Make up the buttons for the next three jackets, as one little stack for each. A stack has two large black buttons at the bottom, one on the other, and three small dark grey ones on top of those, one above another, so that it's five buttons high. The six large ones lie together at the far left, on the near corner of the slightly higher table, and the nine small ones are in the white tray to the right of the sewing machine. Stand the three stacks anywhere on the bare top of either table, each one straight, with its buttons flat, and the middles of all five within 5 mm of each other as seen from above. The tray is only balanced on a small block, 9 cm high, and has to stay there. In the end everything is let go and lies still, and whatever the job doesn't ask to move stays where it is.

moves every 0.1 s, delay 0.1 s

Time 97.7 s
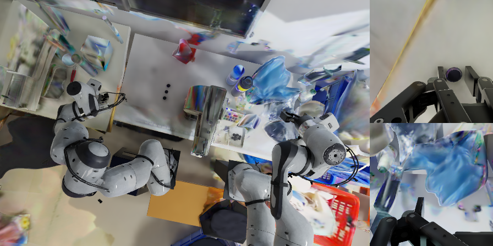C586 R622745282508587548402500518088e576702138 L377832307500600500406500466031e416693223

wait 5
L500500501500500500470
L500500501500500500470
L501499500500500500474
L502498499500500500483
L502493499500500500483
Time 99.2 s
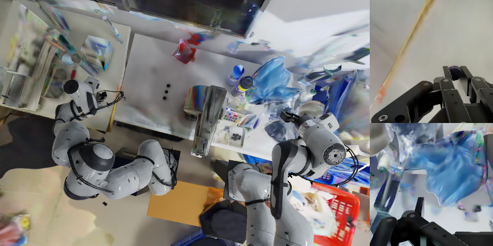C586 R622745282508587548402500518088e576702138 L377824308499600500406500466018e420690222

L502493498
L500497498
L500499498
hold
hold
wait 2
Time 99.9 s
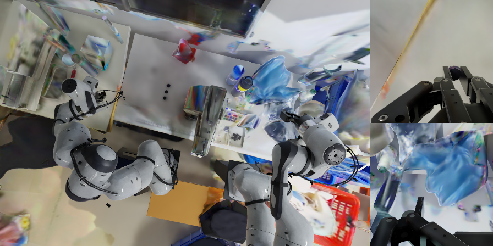C586 R622745282508587548402500518088e576702138 L377821307500600500406500466018e423688221

hold
hold
L508500501
L514499503
L527499506500502500490
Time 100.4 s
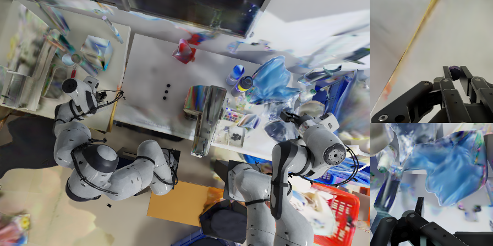C586 R622745282508587548402500518088e576702138 L379821307500600500406500466018e424687222

L535498507500503500490
L549499509500506500490
L555498510500509501490
L560498512500510500490
L558497511501510500490e517493502
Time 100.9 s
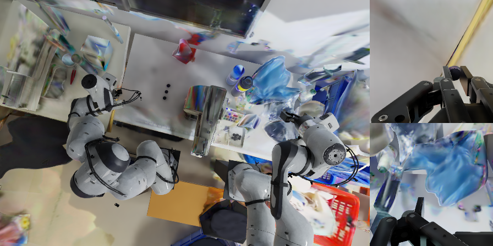C586 R622745282508587548402500518088e576702138 L402820312500600499403500477018e432683225

L557497512501510500490
L557498511501509500490
L558499513500509500490
L557498513500510501490
L558501513500510501490
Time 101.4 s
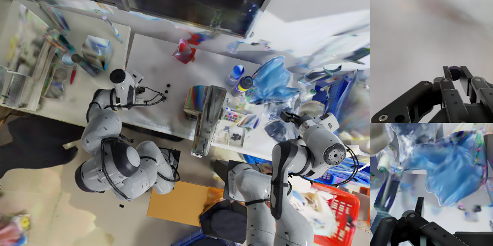C586 R622745282508587548402500518088e576702138 L433819318501600500400501496018e440680228

L558503513501509500490
L558508513501509500490
L556512513500509500490
L544515511500507500490
L524510509501504500490
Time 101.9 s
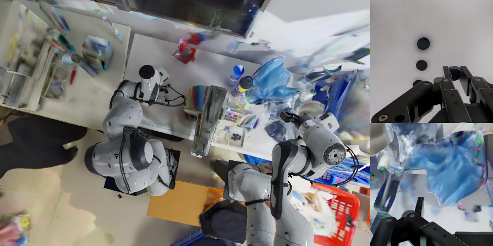C586 R622745282508587548402500518088e576702138 L462823323500600499401500514018e448679237

L519512507501502500490
L516512505
L522513505
L507505504
L500502503
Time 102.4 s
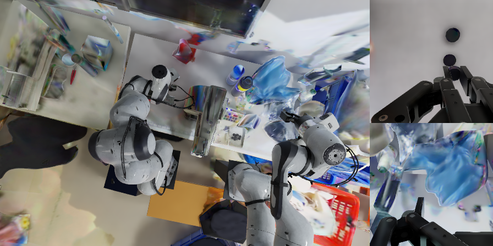C586 R622745282508587548402500518088e576702138 L472828325499600500401499517018e450681246

hold
hold
hold
hold
hold
hold
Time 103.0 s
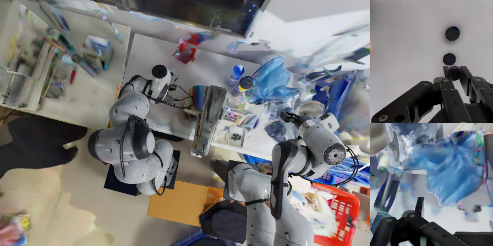C586 R622745282508587548402500518088e576702138 L472828326500600500401500517018e449682246

hold
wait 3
L500504500
L500508499
L500515498
L500519498
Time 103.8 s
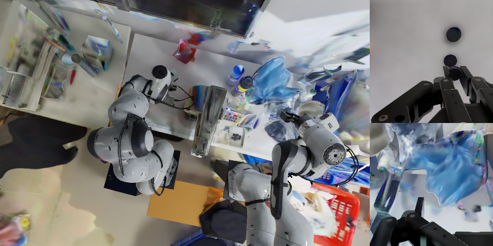C586 R622745282508587548402500518088e576702138 L472831325500600500401500517018e447683248

L500517499
L500512501
L499508502
L500508501
L501507500
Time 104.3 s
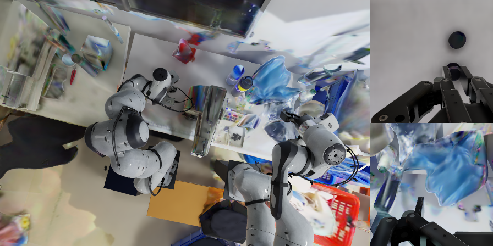C586 R622745282508587548402500518088e576702138 L472838325500600500401500517018e443687254

L499504501
L499502501
hold
hold
hold
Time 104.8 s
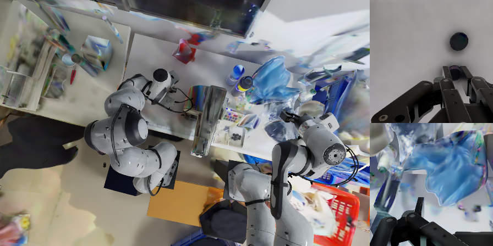C586 R622745282508587548402500518088e576702138 L472840325500600500401500517018e442688256

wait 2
R504500499 L500500500500500499514
R508499498 L501500500500500499505
R518498496 L500500500500500500505
R525498494
R533497492 L500496499
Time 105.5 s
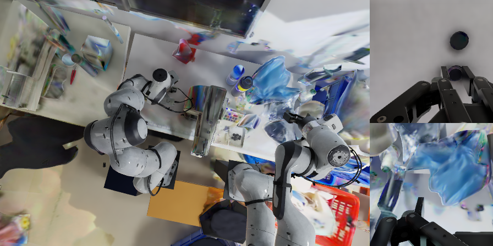C586 R626744281509587548402500518088e576701138 L472840325500600500401500517023e442688255

R536497491 L500492499
R540496490 L500485500
R542496490 L499481499
R541496490 L502470496
R539496491 L504463495
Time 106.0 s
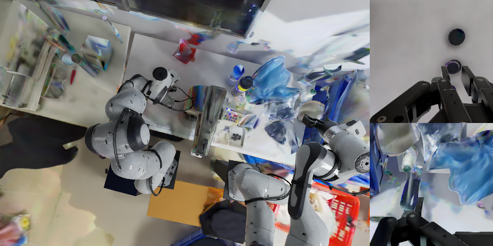C586 R646743276509587548402500518088e578697142 L473833325500600501401500517023e445685251

R522498495 L503472494
R518498496 L505481494499500500500
R507500498 L508481493e486497480
R506500498 L502479494e476499478
R510499497 L508465491
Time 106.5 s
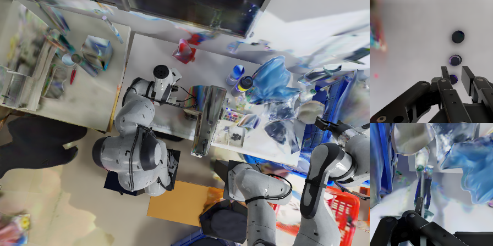C586 R656742273508587548402500518088e580694145 L476821323500600500401500517023e453679238

R510499498 L507471492
R511499497 L513458488
R507500499 L517451482
R505499499 L523437478
R503500499 L519438477
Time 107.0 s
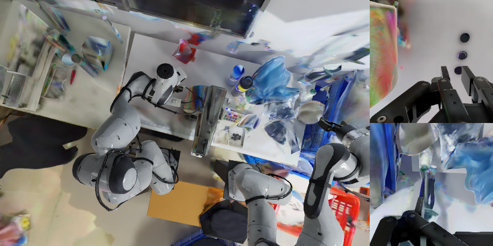C586 R660741272509587548402500518088e581693146 L483799317501600500401501517023e435682222

L521444478
L524442478
L526443477e497504483
L529446475e501501487
L538455474
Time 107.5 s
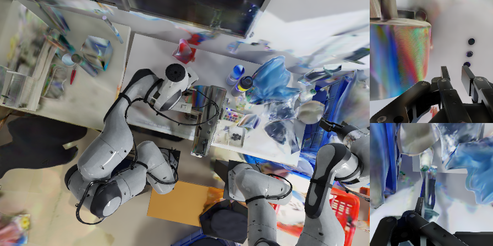C586 R661741272508587548402500518088e582693146 L495769306501600500401501517023e425687209

L544460473
L552472472
L556479473
L561491475
L562496476
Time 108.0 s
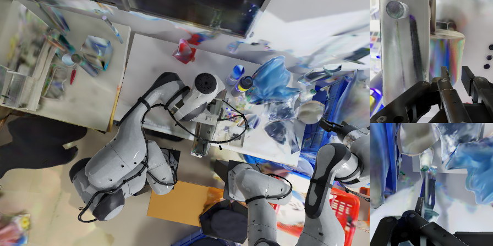C586 R661741272508587548402500518088e582693146 L520753292500600500402500517023e431684211

L562500476
L561501475e539486509
L560506474e541487507
L559513474
L552526473
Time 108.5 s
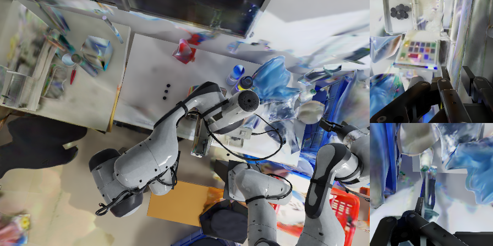C586 R661741272508587548402500518088e582693146 L552754278500600500402500517023e448677217

L547535471
L535548471
L527554473
L515551479
L509543483
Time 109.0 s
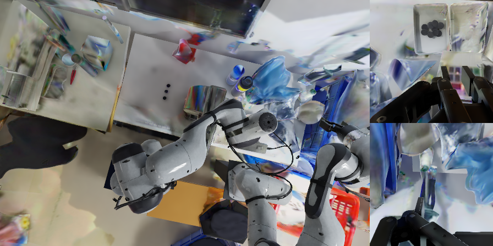C586 R661741272508587548402500518088e582693146 L571775264500600500401500517023e464675221

L505529489
L504521491
L503509496
L501504498
hold
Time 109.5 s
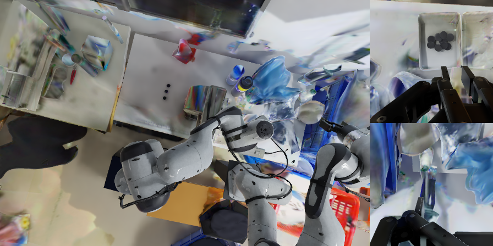C586 R661741272508587548402500518088e582693146 L573787260500600500401500517023e469675222

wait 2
L501507501500501500500
L503513501
L508525503500502500500
L510532504500503500500
L511536505500503500500
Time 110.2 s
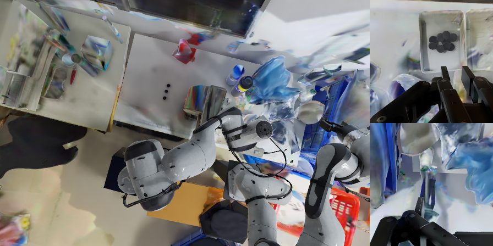C586 R661741272508587548402500518088e582693146 L575793260500600500402500519023e474675223

L511535504500503500500
L509525503
L507518502
L504507501
L501502500
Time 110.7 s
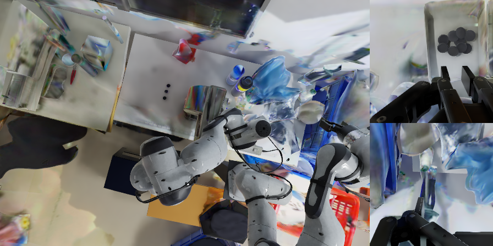C586 R661741272508587548402500518088e582693146 L579807262500600500403499522023e486677226

hold
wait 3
L500507499
L500513499
L501518499
L501518500
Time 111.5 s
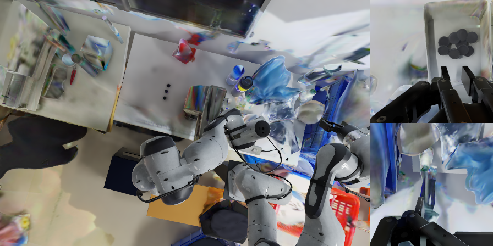C586 R661741272508587548402500518088e582693146 L579810262499600500403499522023e487678226

L501513500
L501510500
L501507500
L501506500
L501504500
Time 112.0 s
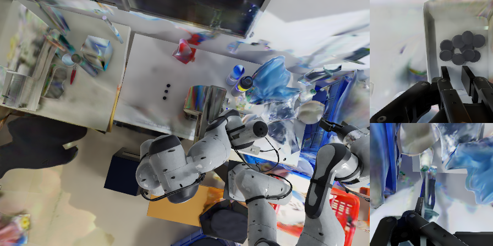C586 R661741272508587548402500518088e582693146 L579816262500600500403499522023e491679227

L501503500
L500501499500496500500
L500501498500491500500
L500501497500491500500
L500500496500492500500
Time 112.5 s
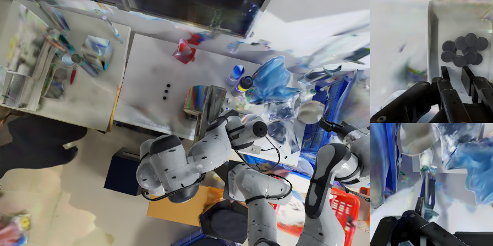C586 R661741272508587548402500518088e582693146 L579816261500600500401500515023e492679227

L500500496500494500500
L500500495500495500500
L499500495500497500500
L499500494
L499500494
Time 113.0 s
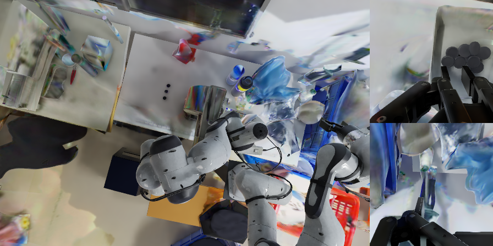C586 R661741272508587548402500518088e582693146 L579816259499600500400499506023e492679227

L500500493500501500500
L500500492500504500500
L499500492500506500500
L499501491500507500500
L499501491501509499500
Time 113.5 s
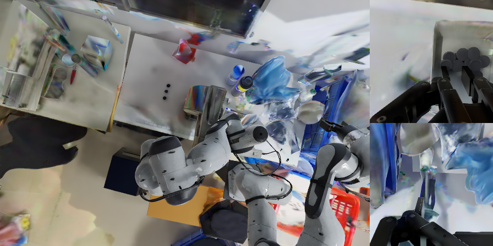C586 R661741272508587548402500518088e582693146 L579816255499600499401499512023e491678226

L500501494501505499500
L499501498
hold
hold
hold
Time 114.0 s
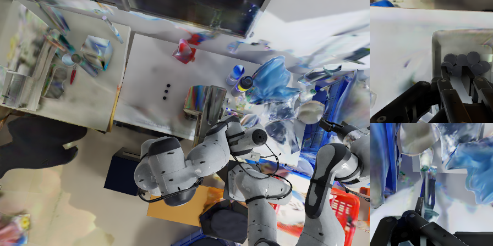C586 R661741272508587548402500518088e582693146 L579816253500600500402500518023e490678225

L499500501
L500499501
L500498500
L500496500
L500494500
L500492500
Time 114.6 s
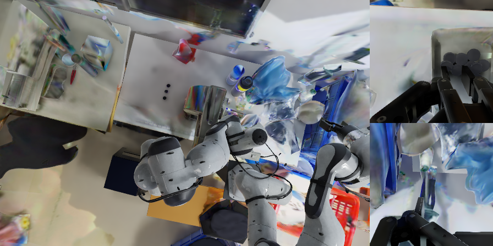C586 R661741272508587548402500518088e582693146 L578816254500600500402500518023e489678225

L500489499
L500487499
L500479499
L499472500
L499461500
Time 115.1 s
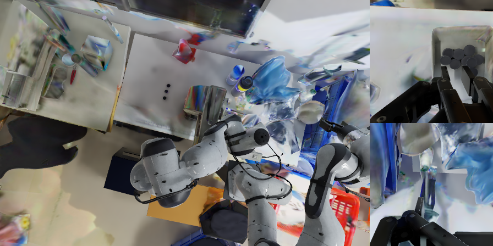C586 R661741272508587548402500518088e582693146 L579809254500600500402500518023e485677224

L499455500
L499460499
L499467499
L500480499
L500484500
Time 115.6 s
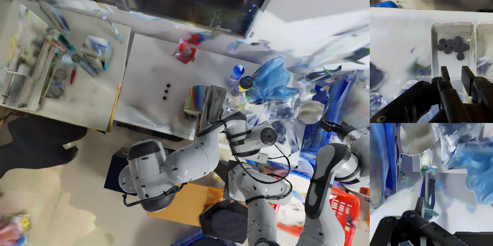C586 R661741272508587548402500518088e582693146 L578790254500600500402500518023e474675222

L500493499
L500497499
hold
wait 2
L498506501
L496512503499500501500
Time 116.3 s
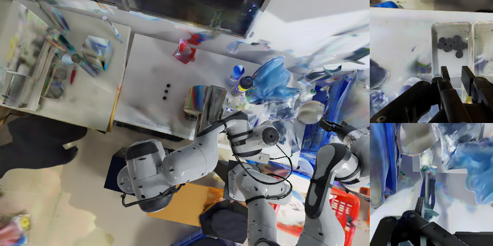C586 R661741272508587548402500518088e582693146 L578787254500600500402500518023e473675222

L493525506
L492533507498500500500
L490537507
L490535507498500499500
L493525506
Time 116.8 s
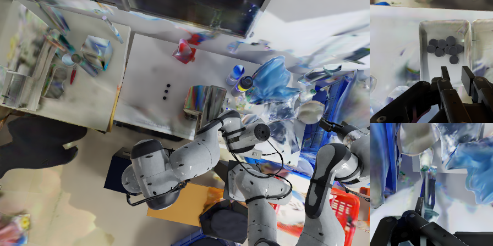C586 R661741272508587548402500518088e582693146 L574802257499600498402499518023e477675224

L495518504498500500500
L499507502
hold
hold
hold
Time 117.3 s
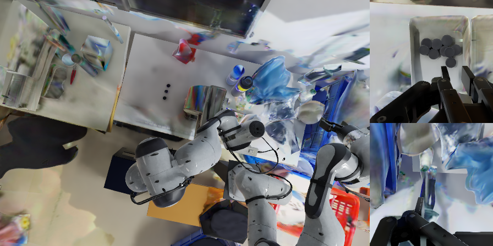C586 R661741272508587548402500518088e582693146 L572808259499600497402499517023e481676225

hold
L500506499
L500513499
L501518500
L502517500
L502512500
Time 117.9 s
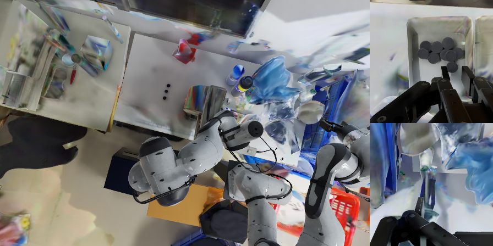C586 R661741272508587548402500518088e582693146 L572813258498600496402499518023e484677226

L501509500
L500506500
L500505500
L501503500
L501502500
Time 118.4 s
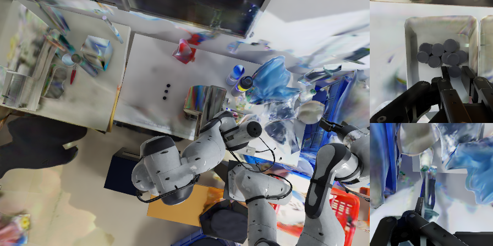C586 R661741272508587548402500518088e582693146 L572816258498600496402499518023e487677226

hold
hold
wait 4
L500500500500500499478
L500500500500500499478
L500499500500500500482
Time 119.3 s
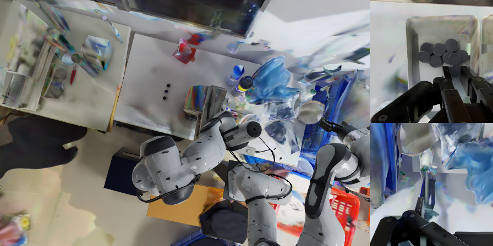C586 R661741272508587548402500518088e582693146 L572817258499600497402500518017e487677226

L499498500500500500487
L499492500500500500487
L499486500500500500487
L499475500
L499469500501500500490
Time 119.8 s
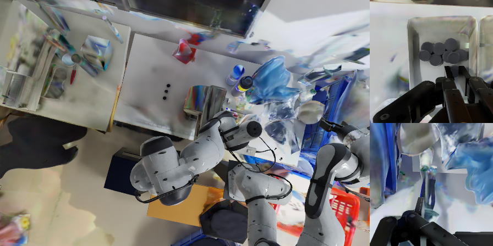C586 R661741272508587548402500518088e582693146 L572813258500600496402500518014e484677226

L499458501502500500490
L499452501503499500490
L499455501
L498464500
L499478501
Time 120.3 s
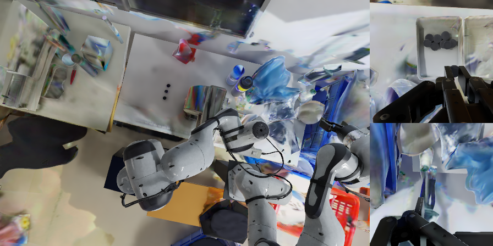C586 R661741272508587548402500518088e582693146 L572793258500600499401501517014e471675223

L499482502502500501490
L499491501
L499496501
hold
L499499502
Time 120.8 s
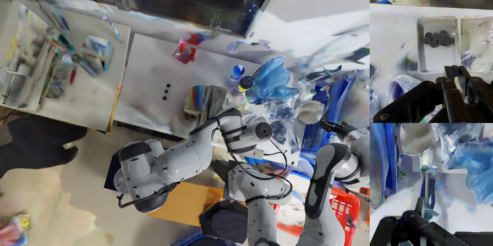C586 R661741272508587548402500518088e582693146 L572787258499600500402500517014e468675222

L500498502
hold
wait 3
L499492503
L498485505
L496471511
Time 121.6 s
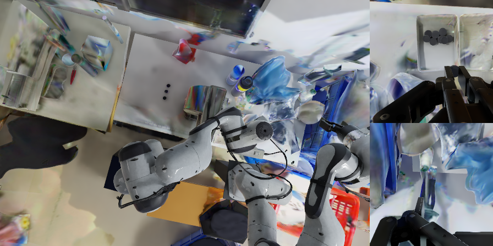C586 R661741272508587548402500518088e582693146 L572785259500600500401499517014e467675221

L495463514
L488451522
L482445526
L468450530
L459459531
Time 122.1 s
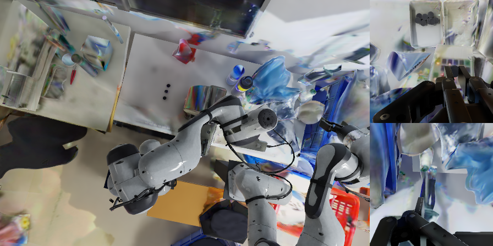C586 R661741272508587548402500518088e582693146 L566763269500600501401500517014e458675219

L449476529
L444484528
L440495526
L439500526e470511480
L439504525e475511479
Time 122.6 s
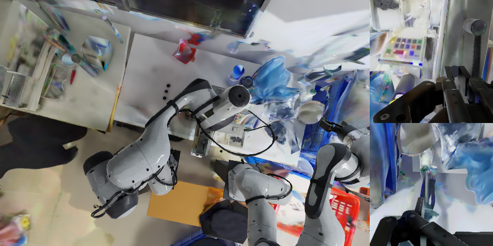C586 R661741272508587548402500518088e582693146 L538752285499600500401499517014e441679214

L440505525
L442512524
L443520524
L448533523
L453541523
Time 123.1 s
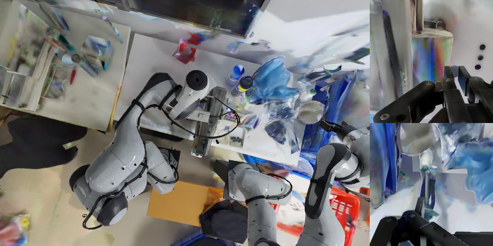C586 R661741272508587548402500518088e582693146 L506758297499600500401499517014e431684206

L462551520
L468555518
L472559517e515490509
L473560517e521487516
L474561517
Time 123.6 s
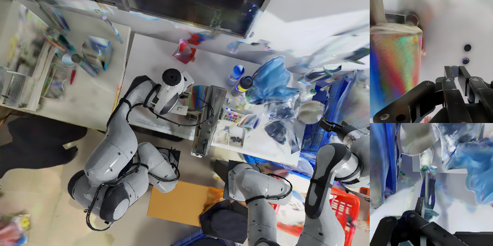C586 R661741272508587548402500518088e582693146 L487785306499600500401499517014e432684207

L475561516
L475561516
L476561516
L481553514
L486545512
